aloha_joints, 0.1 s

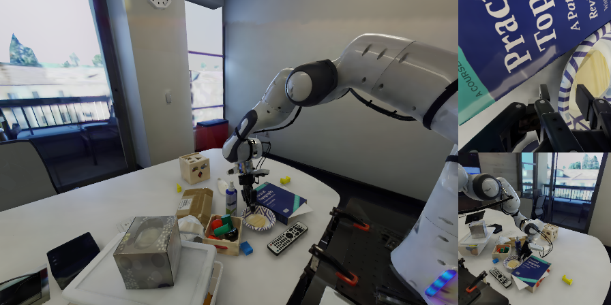R joints -10 66 -5 -82 15 117 -85, 535 -98 28, -44 25 -86, -75 43 50, 34. Camera 160 495 590, 61 -70 -37, -76 -66 0
[-0.171, 1.145, -0.088, -1.426, 0.269, 2.041, -1.483, 0.39]

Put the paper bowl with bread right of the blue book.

[-0.170, 1.149, -0.091, -1.422, 0.269, 2.040, -1.484, 0.40]
